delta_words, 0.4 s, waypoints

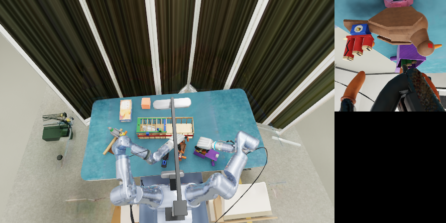R 220 1277 415, -28 81 -52, -89 -1 47, 15, tips -34 96 111, -57 109 137, -43 77 79, -57 76 66, -73 78 57. L 102 1225 431, 66 65 -37, 44 6 90, 85, tips 19 75 136, 32 153 142, 30 84 80, 44 81 69, 59 84 56. Camera 1354, -2 86 51, 100 2 0

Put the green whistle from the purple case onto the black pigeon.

R right 1 up 55 away 2 tipaway 0 close 15l500500500 L right 0 tipaway 0 open 6t500500500i500500500l500500500
